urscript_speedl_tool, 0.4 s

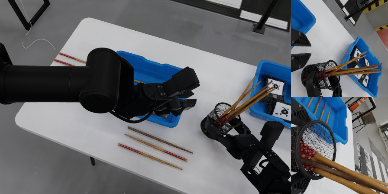R 241 741 309, -35 41 84, 91 36 20, 86. L 134 644 331, 65 67 36, 35 17 -92, 17. Camera 835, 0 89 46, 100 0 0

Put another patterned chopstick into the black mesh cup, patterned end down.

speedl(in_tool([0.000, 0.000, 0.000, 0.00, 0.00, 0.00]), a=5) # right
rq_move(148) # right
speedl(in_tool([-0.153, -0.207, -0.088, -0.21, -0.70, 0.43]), a=5) # left
rq_move(216) # left
